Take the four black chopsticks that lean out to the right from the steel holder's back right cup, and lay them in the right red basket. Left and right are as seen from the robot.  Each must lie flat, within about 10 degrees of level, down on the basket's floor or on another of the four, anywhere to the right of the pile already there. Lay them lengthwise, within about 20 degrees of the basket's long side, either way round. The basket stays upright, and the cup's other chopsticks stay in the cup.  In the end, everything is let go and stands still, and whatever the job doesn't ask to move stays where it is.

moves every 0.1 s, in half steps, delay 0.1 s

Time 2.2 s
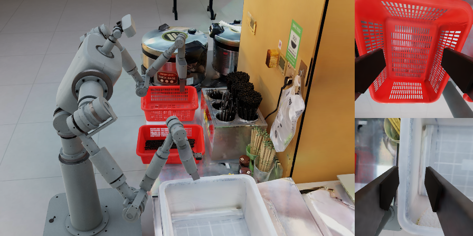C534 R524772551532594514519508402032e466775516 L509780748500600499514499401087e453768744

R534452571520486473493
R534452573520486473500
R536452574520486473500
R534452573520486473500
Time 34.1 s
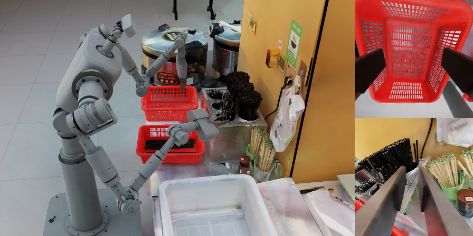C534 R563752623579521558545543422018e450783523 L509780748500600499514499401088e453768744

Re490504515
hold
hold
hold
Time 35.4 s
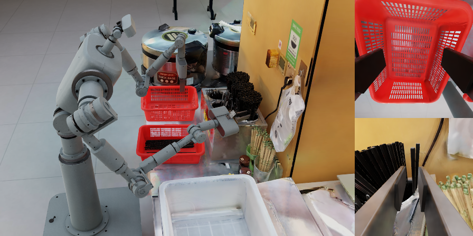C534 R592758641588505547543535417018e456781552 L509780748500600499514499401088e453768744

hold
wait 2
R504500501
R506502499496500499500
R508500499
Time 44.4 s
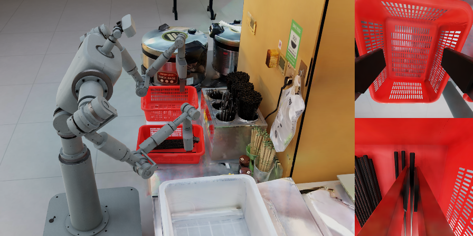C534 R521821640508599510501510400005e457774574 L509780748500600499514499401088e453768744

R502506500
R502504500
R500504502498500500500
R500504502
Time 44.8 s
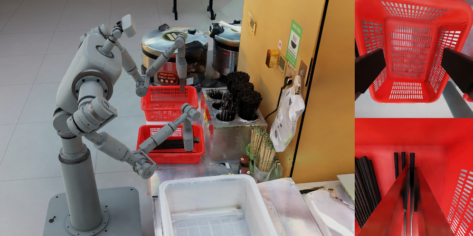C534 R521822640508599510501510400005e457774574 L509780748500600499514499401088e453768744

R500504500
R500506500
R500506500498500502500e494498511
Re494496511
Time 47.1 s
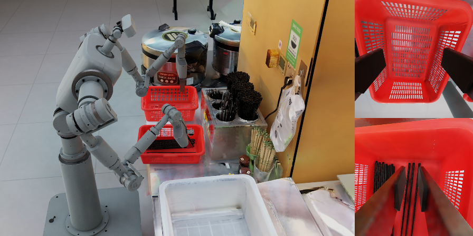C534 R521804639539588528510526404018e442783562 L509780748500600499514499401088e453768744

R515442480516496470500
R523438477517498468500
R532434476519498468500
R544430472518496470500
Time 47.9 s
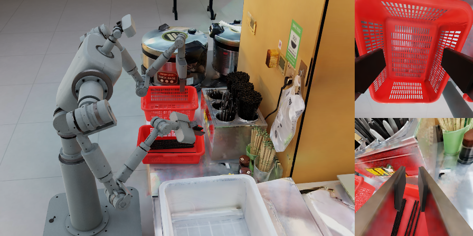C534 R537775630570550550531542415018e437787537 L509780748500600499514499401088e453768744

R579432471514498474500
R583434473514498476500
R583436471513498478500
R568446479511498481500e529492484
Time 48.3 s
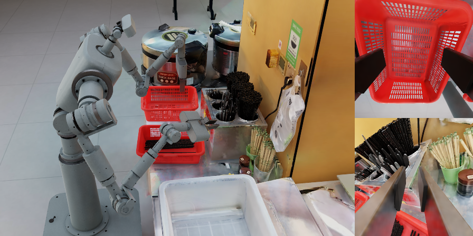C534 R554760625577530557542544420018e444785527 L509780748500600499514499401088e453768744

R551464485506500487500e516496498
R525482493505500495500
R506496497
hold
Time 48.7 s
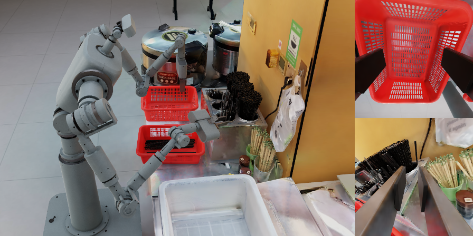C534 R563753622579521558545544423018e448784525 L509780748500600499514499401088e453768744

hold
hold
R514500502500502498500e503500508
R549502509503506494500e514500530
R588504520503512490500e529496555
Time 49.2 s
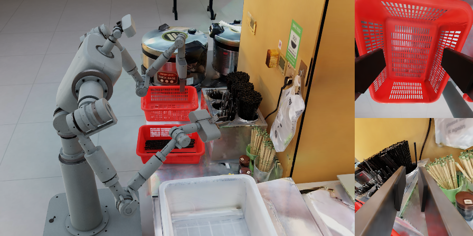C534 R566753622580519557545544422018e449784527 L509780748500600499514499401088e453768744

R608506535502514488500e540492574
R610510552500512486500e543486585
R598512564500510486500e540482586
R575512569498506486500e535480580
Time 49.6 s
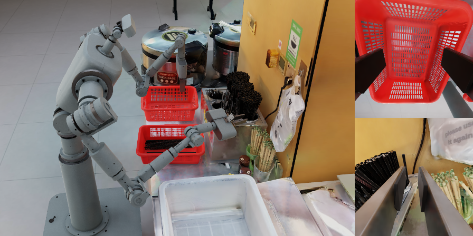C534 R588755630587510549541540418018e457782541 L509780748500600499514499401088e453768744

R552510564495502489500e527482564
R528508542497500494500e516486541
R510500518e506494515
hold
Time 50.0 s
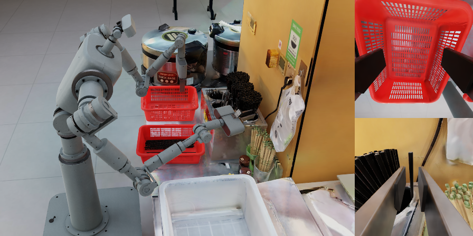C534 R598756641588505547543536417018e462779552 L509780748500600499514499401088e453768744

hold
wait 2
R502502502
R506506503
R506506503
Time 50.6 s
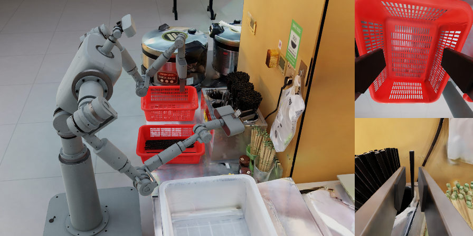C534 R598757641588505547543536417018e462779553 L509780748500600499514499401088e453768744

R503504505e493498519
R503504505500502502500e491498523
R504504503
R504502503
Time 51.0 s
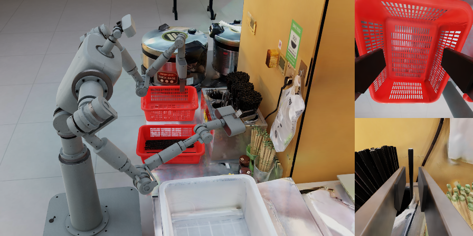C534 R599757642588505547542535416018e461778555 L509780748500600499514499401088e453768744

R504500503
R504500503
R504500503
R504500503e496498514
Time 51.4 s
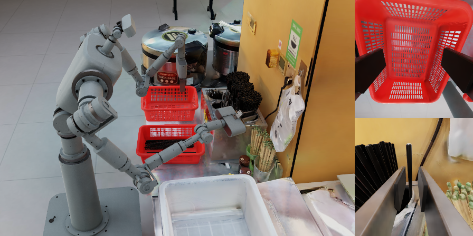C534 R600758642588506547542535416018e462778556 L509780748500600499514499401088e453768744

R504500503e494498515
R504500503
R506500503
R506500503
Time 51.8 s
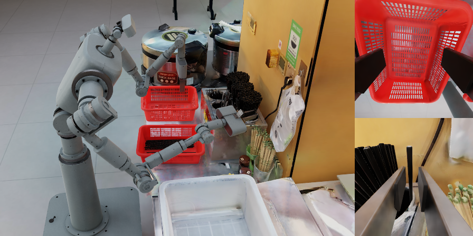C534 R601758642588506547542535416018e462777558 L509780748500600499514499401088e453768744

hold
R502498502500500500482
R502500502500500500482
R502500500500500500495
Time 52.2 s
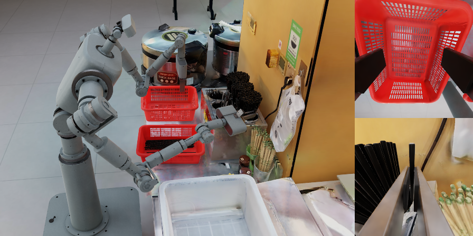C534 R601758644588506547542534416005e462777559 L509780748500600499514499401088e453768744

Re495500509
Re493500509
hold
hold
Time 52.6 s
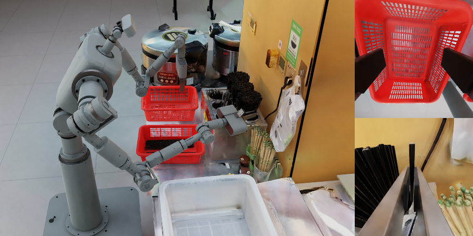C534 R602757643588505547542534416005e462777559 L509780748500600499514499401088e453768744

hold
R501480492500498498496
R502460484
R502430472500494498496
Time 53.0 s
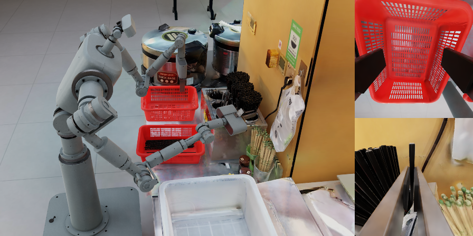C534 R601756643588505548543535417005e463777558 L509780748500600499514499401088e453768744

R501406466501492496496
R504398460499492494496e537488467
R501402464499490494496e536484471
R501398464501488494496
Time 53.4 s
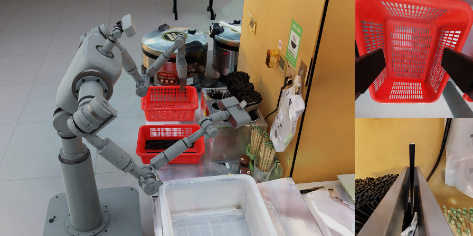C534 R601738636585504553549534420005e469775552 L509780748500600499514499401088e453768744

R501400462499486494496
R481408463503490494496
R456414466507496495496
R438428467e479508519
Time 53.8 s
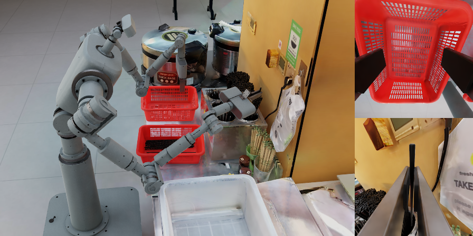C534 R598717628580500559556532424005e473772553 L509780748500600499514499401088e453768744

R428436466503498496496e470510528
R422438469
R422442469503498496496
R422442469
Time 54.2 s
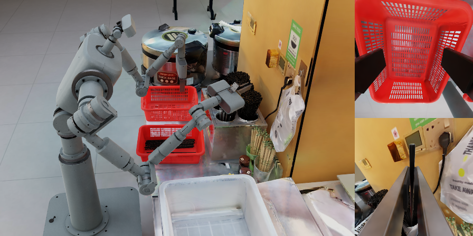C534 R583704621580497561558533425005e469774556 L509780748500600499514499401088e453768744

R420444469502500498496e483504522
R420442469505500497496e484500526
R419444470
R425450471
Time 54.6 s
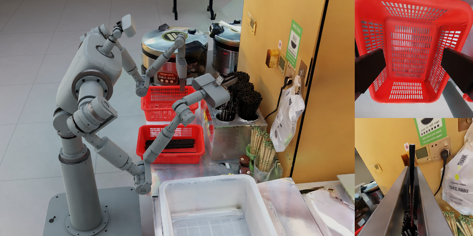C534 R566692615579495561559534426005e466775558 L509780748500600499514499401088e453768744

R433450474501498496496
R463470487
R493492495e494500511
Re492500511
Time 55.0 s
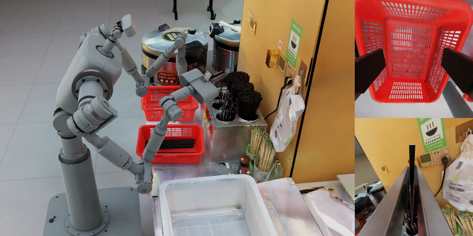C534 R555685611579494562560533427005e468773559 L509780748500600499514499401088e453768744

hold
hold
hold
R505528521499498510496e495502505
R512608570493490535496e493502509
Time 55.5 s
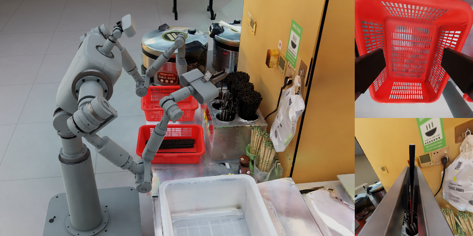C534 R555686611579495561559534427005e467773560 L509780748500600499514499401088e453768744

R507708622480482568496e490502513
R478790642469482593496e492500517
R429840629457488605496e487504518
R444700567472494559496e490502511
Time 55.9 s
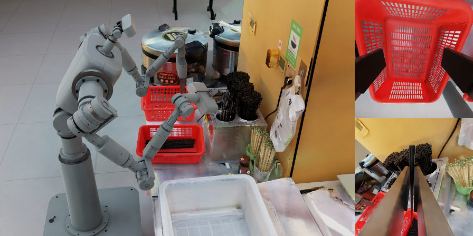C534 R553737635560547565541551424005e466774563 L509780748500600499514499401088e453768744

R421692533464502556496e492502511
R370770506440512580496e492502515
R357754472431516573496e492502515
R382674451440516552496e494500511
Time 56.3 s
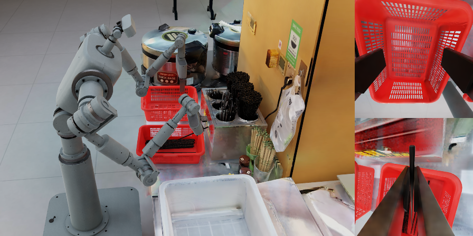C534 R531788640525590537512535407005e464774565 L509780748500600499514499401088e453768744

R429594462462510529496e497500508
R474532486487504508496e498500502
R494504499
hold
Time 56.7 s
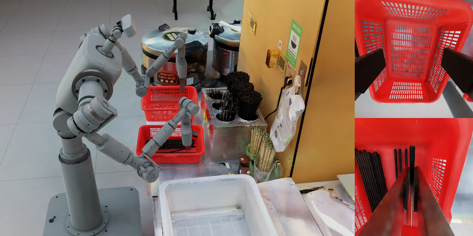C534 R518806634509599514501514401005e463774567 L509780748500600499514499401088e453768744

hold
hold
R494508503498498502506
R487518506
R485522506498500502500
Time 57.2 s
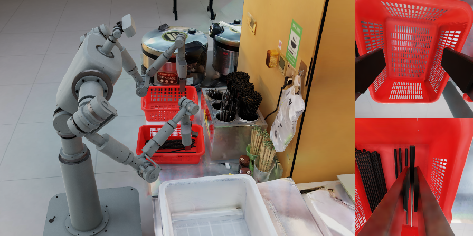C534 R518807634509599513501513401005e462774567 L509780748500600499514499401088e453768744

R493524505496500501500e477504519
R501524504e479500521
R499520506498500502500
R502518502
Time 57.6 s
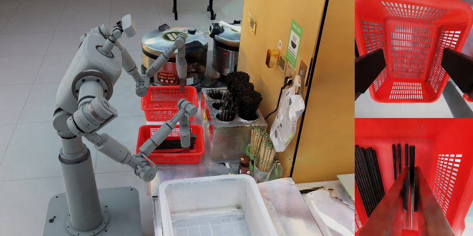C534 R516812635508599511501511401006e459775570 L509780748500600499514499401088e453768744

R504518503498498502500
R504516503
R504512503498500502500e490498515
R502514502e488498516
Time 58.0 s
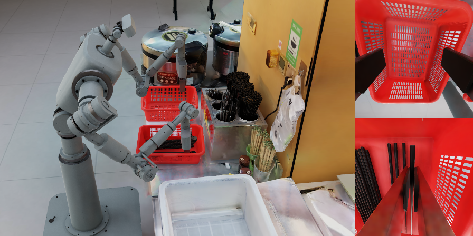C534 R517816635507599509501509400006e459775570 L509780748500600499514499401088e453768744

R501510504
R500510502
R502510502498500502500
R502510500
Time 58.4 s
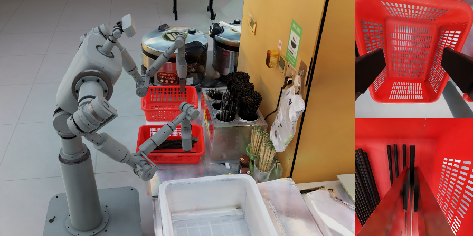C534 R518818636506599508501508400005e457775572 L509780748500600499514499401088e453768744

R502508500
R500506500e491500509
R500506502e490498511
R499506504498500500500
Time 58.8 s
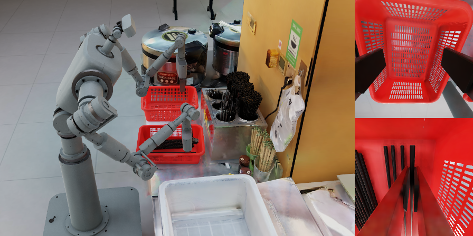C534 R518820636506600507501507400005e457775573 L509780748500600499514499401088e453768744

R500506500
R500504500
R500504500
R500504502
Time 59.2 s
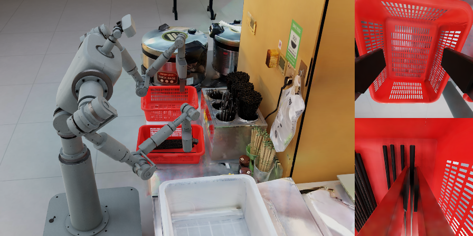C534 R518821636506600507500507400005e457775573 L509780748500600499514499401088e453768744

R500504502
R500506500500498502500
R500506500
R502504500
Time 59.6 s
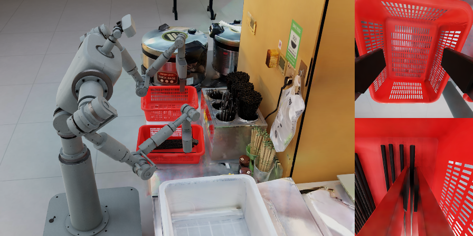C534 R518822636505600506501506400005e456775573 L509780748500600499514499401088e453768744

R500504500e493498509
R500504500498500500500e492498511
R498504502
hold
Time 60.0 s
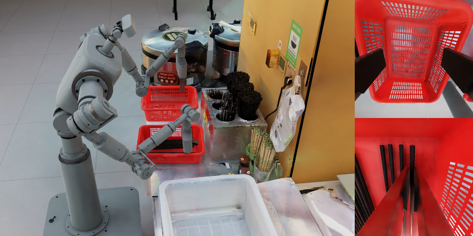C534 R519823636506600505501505400005e456774574 L509780748500600499514499401088e453768744

hold
hold
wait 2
R500500500500500500514
R500500500500500500513
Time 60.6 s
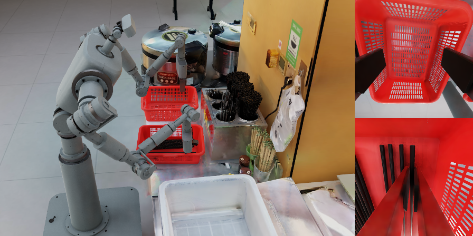C534 R519823636506600505501505400010e456774574 L509780748500600499514499401088e453768744

hold
hold
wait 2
R498474500
R496448497502500498500
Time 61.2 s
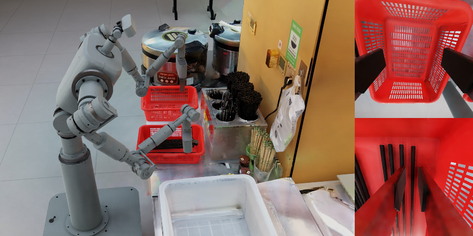C534 R518822636505600505501505400018e456774575 L509780748500600499514499401088e453768744

R493418495507502495500
R489400490507502493500
R488394488507502491500
R486394486509502493500
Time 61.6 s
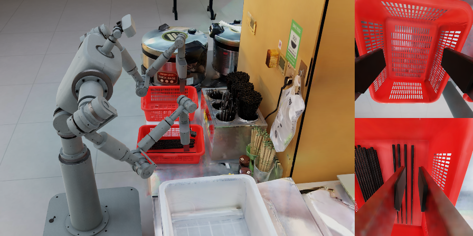C534 R516805634509599509501509400018e457773575 L509780748500600499514499401088e453768744

R491440493505500497500
R500484500
hold
hold
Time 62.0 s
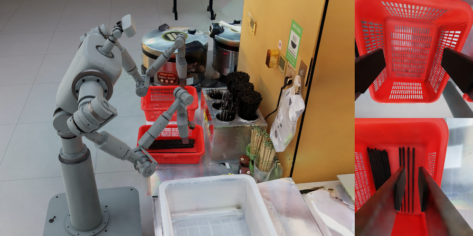C534 R515794633512599512500512401018e459772577 L509780748500600499514499401088e453768744

hold
hold
hold
hold
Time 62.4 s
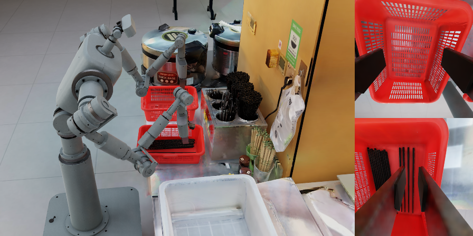C534 R515794633512599512500512401018e459772577 L509780748500600499514499401088e453768744

hold
hold
hold
hold
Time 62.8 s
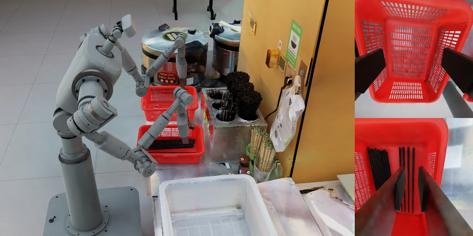C534 R515794633512599512500512401018e459772577 L509780748500600499514499401088e453768744

hold
hold
hold
hold
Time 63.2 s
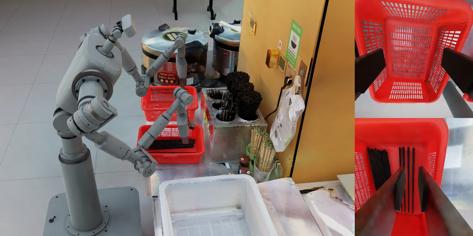C534 R515794633512599512500512401018e459772577 L509780748500600499514499401088e453768744

done
